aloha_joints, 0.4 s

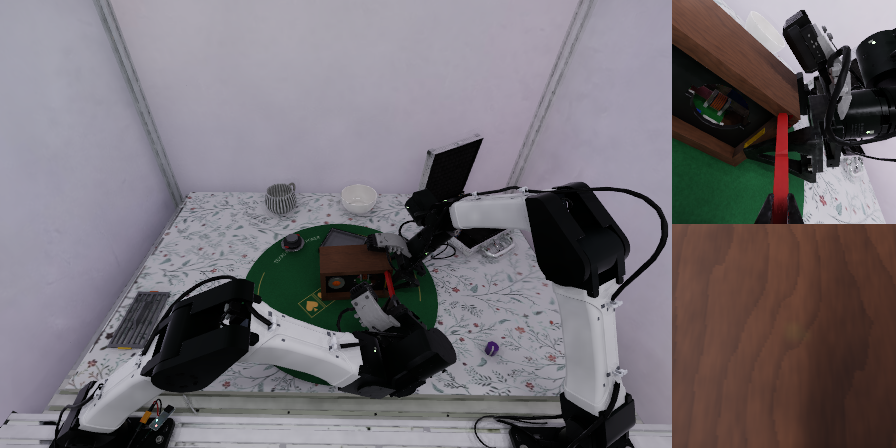R joints 26 122 86 -38 -35 -63, 362 -115 43, -5 61 -79, 100 8 0, 86. L joints -82 139 97 3 -72 -82, 237 -111 100, 98 -10 -18, 6 -71 70, 7. Camera -167 -1 655, 76 2 -65, 2 -100 0
[-1.432, 2.424, 1.702, 0.053, -1.262, -1.438, 0.08, 0.457, 2.129, 1.495, -0.661, -0.613, -1.107, 0.91]

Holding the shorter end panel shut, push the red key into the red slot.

[-1.445, 2.427, 1.699, 0.046, -1.249, -1.460, 0.00, 0.463, 2.117, 1.484, -0.660, -0.573, -1.092, 0.79]
